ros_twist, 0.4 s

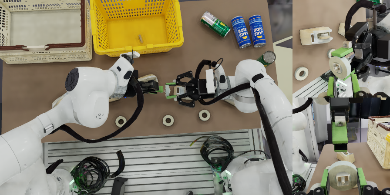R 334 -90 216, 0 100 0, 100 0 0, 43. L 333 -44 259, 0 -73 -68, -1 -68 73, 24. Camera 112 1 1420, 17 0 -99, -6 -100 -1

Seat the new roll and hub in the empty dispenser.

right_twist: {linear: {x: 0.001, y: 0.000, z: 0.000}, angular: {x: 0.00, y: 0.00, z: 0.00}}
right_gripper: {position: 0.003}
left_twist: {linear: {x: -0.001, y: -0.047, z: 0.028}, angular: {x: 1.03, y: 0.00, z: 0.01}}
left_gripper: {position: 0.024}
